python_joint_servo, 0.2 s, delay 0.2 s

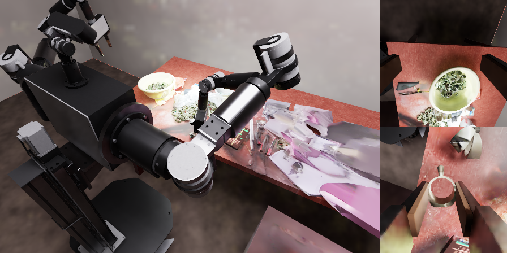R joints 16 80 -29 -97 106 61 -34, 382 -222 62, 0 4 -100, 92 39 1, 24. L joints -15 48 -23 -99 84 -117 21, 426 455 314, 21 3 -98, 96 19 21, 74. Camera -273 -624 872, 58 41 -70, 58 -82 0
right.servo_j([0.286, 1.400, -0.507, -1.689, 1.843, 1.059, -0.599])
right.gripper.move(0.024)
left.servo_j([-0.268, 0.831, -0.406, -1.720, 1.472, -2.033, 0.370])
left.gripper.move(0.074)

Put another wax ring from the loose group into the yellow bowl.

right.servo_j([0.356, 1.296, -0.382, -1.694, 1.955, 0.983, -0.505])
right.gripper.move(0.000)
